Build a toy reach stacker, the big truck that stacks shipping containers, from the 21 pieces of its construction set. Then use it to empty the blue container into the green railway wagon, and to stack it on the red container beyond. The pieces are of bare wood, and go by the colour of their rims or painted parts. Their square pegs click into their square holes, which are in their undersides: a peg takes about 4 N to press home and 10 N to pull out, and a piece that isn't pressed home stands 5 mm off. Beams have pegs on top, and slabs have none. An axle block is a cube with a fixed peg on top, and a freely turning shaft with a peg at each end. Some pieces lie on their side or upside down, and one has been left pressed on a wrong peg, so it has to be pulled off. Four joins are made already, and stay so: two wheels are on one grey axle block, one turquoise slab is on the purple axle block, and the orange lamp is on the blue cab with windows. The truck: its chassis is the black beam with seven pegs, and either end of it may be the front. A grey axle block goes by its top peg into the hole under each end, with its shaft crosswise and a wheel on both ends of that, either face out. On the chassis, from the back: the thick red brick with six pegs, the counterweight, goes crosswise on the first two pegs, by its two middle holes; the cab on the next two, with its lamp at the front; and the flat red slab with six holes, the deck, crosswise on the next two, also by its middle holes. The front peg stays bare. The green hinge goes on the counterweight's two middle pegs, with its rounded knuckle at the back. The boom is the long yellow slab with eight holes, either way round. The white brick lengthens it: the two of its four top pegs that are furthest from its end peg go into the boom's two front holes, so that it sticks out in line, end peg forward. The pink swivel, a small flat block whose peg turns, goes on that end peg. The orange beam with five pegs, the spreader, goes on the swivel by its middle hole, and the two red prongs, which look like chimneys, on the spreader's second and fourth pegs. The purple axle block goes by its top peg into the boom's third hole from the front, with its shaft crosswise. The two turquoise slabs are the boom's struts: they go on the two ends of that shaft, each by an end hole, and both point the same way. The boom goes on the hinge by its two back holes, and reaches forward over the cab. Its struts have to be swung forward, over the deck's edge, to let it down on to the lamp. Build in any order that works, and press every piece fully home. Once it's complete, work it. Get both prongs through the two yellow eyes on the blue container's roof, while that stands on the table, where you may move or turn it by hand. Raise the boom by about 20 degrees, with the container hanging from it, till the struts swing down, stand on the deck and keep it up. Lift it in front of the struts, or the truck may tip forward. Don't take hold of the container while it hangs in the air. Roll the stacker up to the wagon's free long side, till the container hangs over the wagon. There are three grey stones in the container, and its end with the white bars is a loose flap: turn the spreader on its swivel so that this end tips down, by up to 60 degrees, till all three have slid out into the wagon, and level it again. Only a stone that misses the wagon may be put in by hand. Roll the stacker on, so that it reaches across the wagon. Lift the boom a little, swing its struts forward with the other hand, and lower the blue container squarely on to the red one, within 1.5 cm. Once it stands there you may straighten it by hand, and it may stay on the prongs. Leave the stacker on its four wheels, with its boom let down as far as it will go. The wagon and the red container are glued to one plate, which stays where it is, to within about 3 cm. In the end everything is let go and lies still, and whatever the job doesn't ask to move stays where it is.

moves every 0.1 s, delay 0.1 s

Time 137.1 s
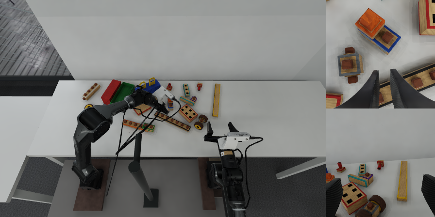C557 R565673343500508600600502500092 L499707385537586535570500428032

L483503507498496502514
L485503505498497502513
L485504503498498502510
L485504503498498502500
L486504503498498502500
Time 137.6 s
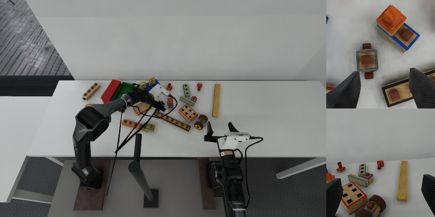C557 R565673343500508600600502500092 L494708389535586537573500432055

L487503502498498502500
L488503501498498502500
L488503501497498502500
L489503500497499502500
L491503499498500502500
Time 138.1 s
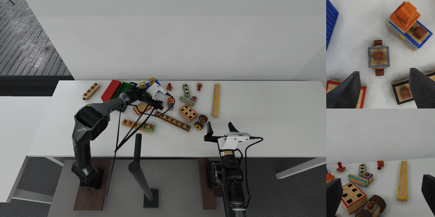C557 R565673343500508600600502500092 L491708390533587537575500434055

L494502499
L495502498
L496502498
L496502498
L497502497
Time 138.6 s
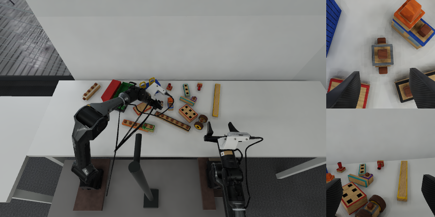C557 R565673343500508600600502500092 L490708391532587537575500434055

L498501498
L498501499
hold
hold
hold
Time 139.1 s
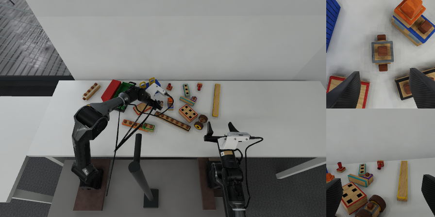C557 R565673343500508600600502500092 L489709390532588536575500434055

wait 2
L506511507
L512523514501499500500
L512521514
L513523515
L515522515
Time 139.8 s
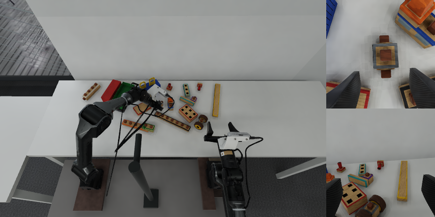C557 R565673343500508600600502500092 L490715393530589535575500434055

L514517514503500498500
L511512511
L509505508
L508500506
L507498505
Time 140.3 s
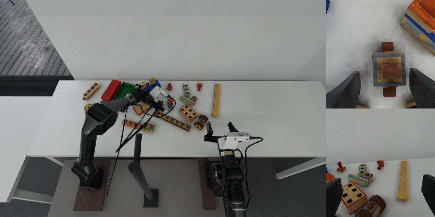C557 R565673343500508600600502500092 L492721395530588535576500435055

L507498504
L507498504
L507498504
L505499503501500499460
L503499502501500499460
L502499501500500500460
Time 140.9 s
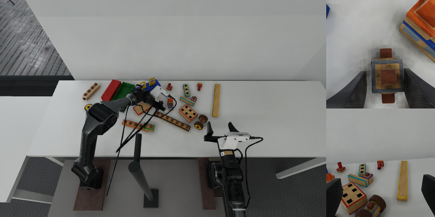C557 R565673343500508600600502500092 L494721396532588537576500434031

L501500501500500500470
L500500500500500500470
L499500499500501500470
hold
hold
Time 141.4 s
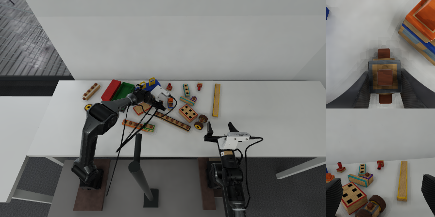C557 R565673343500508600600502500092 L494721397532587537575500434031

L500485495
L502471491500501500490
L507468478500504500490
L512470468500507500490
L514477461499509500490
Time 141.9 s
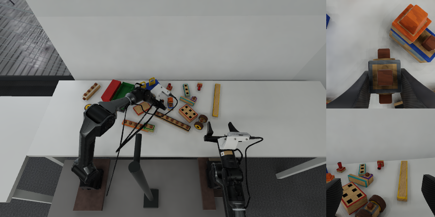C557 R565673343500508600600502500092 L497712392534586537573500431031

L513485457498509500490
L511490455498509501490
L511492455498509500490
L510498455499509500490
L508504456499509501490
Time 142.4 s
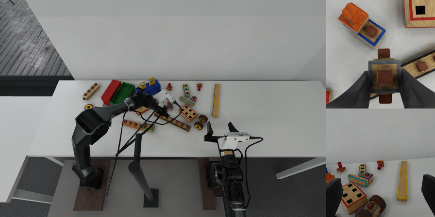C557 R565673343500508600600502500092 L502707375539587531564499423031

L507508457500509501490
L506513459500508501490
L505515462500507501490
L504516467500506501490
L503513474500505500490
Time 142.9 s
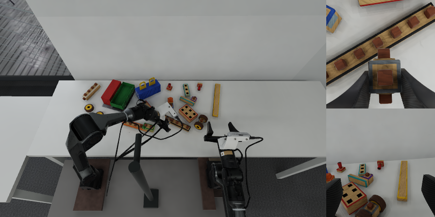C557 R565673343500508600600502500092 L504711358541588526554500416031

L502515483500503500490
L501517490
L500517494500501500490
L500517495
L499518495
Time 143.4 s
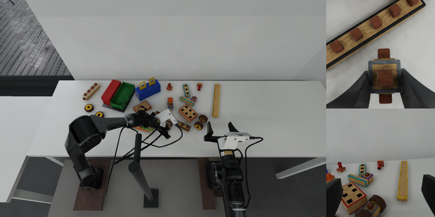C557 R565673343500508600600502500092 L505714354543586526552500414031

L499519495499501502490
L498516496
L498516497
L498517498
L498517498
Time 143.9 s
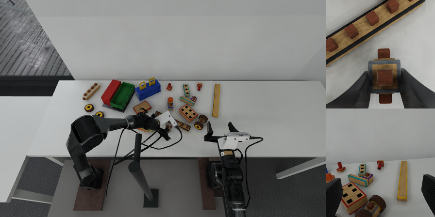C557 R565673343500508600600502500092 L505717353543586526551500414031

L498515498
L498512498
L498511497
L497510497
L497510497
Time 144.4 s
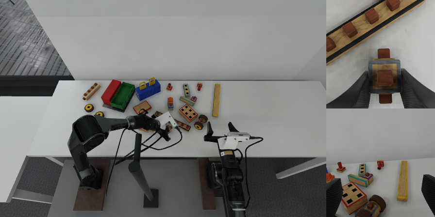C557 R565673343500508600600502500092 L505719353543586526551500414031

L498509498
L499505499
L500502500
L500501499
hold
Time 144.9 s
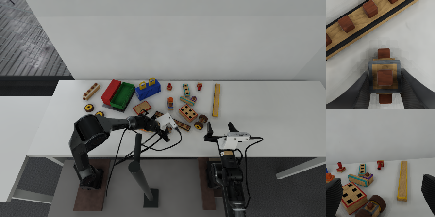C557 R565673343500508600600502500092 L505721352542587525551500414031

L500501500500500501522
L499501500500500501522
L499501500500500501517
hold
hold
hold
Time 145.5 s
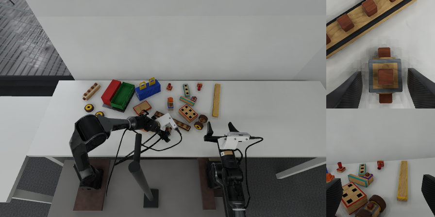C557 R565673343500508600600502500092 L505721352541587525551501414051

hold
L497492498
L493485496
L487474492
L482466489500500499500
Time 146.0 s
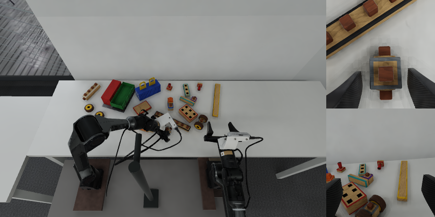C557 R565673343500508600600502500092 L503718351542587525551501414051

R497499502496498496500 L473470499499496499500
R493499504493495493500 L466478511498493500500
R491498505490494490500 L463485519498491500500
R490491505491493488492 L461487519498491500500
R491485506492492487492 L461486517498491499500
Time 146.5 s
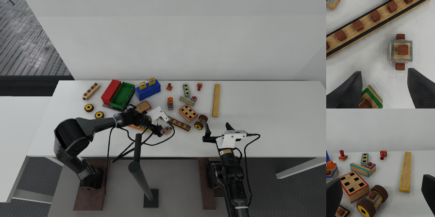C557 R562677344495520598600496506089 L492707356540587529558500419051

R491484507493492486500 L462486515498491499500
R490485507493492486500 L461487513498491499500
R490485508494491486500 L460488511497491499500
R490485508494491487500 L460488509497491499500
R490486509494491487492 L460488507497491498500
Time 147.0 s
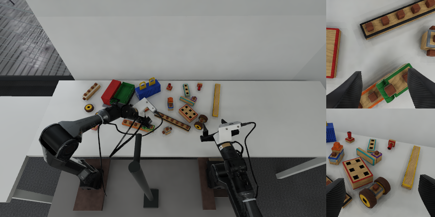C557 R558677346487535593596482520085 L476700363538586534568499427051

R490487509494491487492 L459488504498490497500
R490487509494491487500 L460489503497491497500
R490488509494490487500 L460489500497491497500
R489488510494489487500 L460489498498491497500
R489489510495489488500 L461490496498490496500
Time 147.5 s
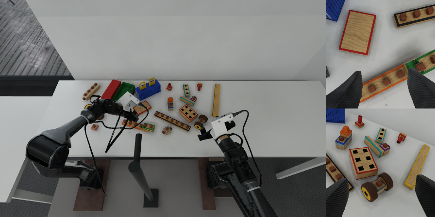C557 R553677348483549586588469535077 L458693365535585540578497437051

R485490511493487488492 L476495496497494497500
R483491512492486486492 L490501495496497498500
R481493512491484485493 L499504496496499498500
R480494512492484485500 L501505496497500498500
R479496511492482484494 L501505497497500498500
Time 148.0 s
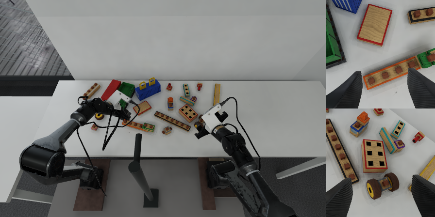C557 R546678351477564573573461557067 L452691365534584542581496441051

R478497511492482485495 L502505497497500498500
R478498510492482484494 L502504497497499499500
R478499510492482485500 L501504498
R478501509492482485495 L501504499
R478502508492481485500 L501503499
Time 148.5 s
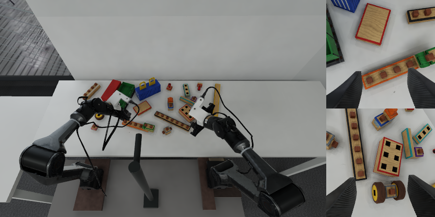C557 R537682355475578557547459578058 L452691364535584541581494442051

R477503506492480485500 L500503499
R478504505492480485500 L501502499
R478505503492480486500
R478506502492480486500
R478507500492479486500
